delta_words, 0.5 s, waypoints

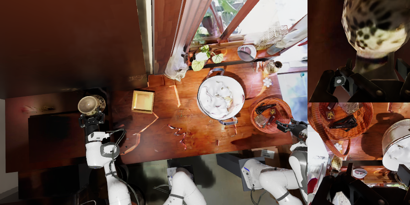R 776 1175 39, -9 88 47, -99 -4 -11, 89. L -378 1174 111, -20 27 94, -98 0 -21, 88. Camera 1401, 0 99 13, 100 0 0

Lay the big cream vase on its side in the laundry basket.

L left 13 down 13 away 41 ccw 1
